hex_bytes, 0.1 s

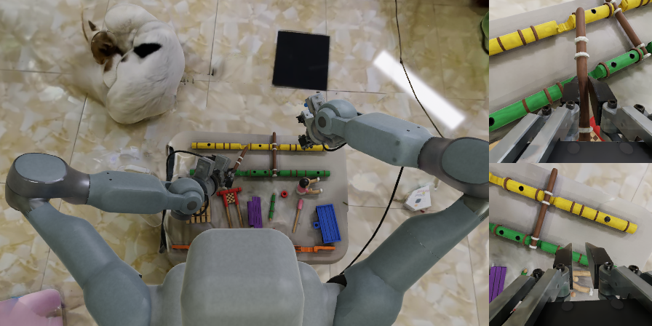R 193 1145 489, -11 98 17, 93 4 36, 16. L -32 1221 436, 40 76 51, 88 -16 -45, 11. Camera 1285, 0 94 35, 100 0 0

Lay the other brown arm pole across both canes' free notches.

8028097FA7F58017F9D8588A81F8CA8D28406E6FFF
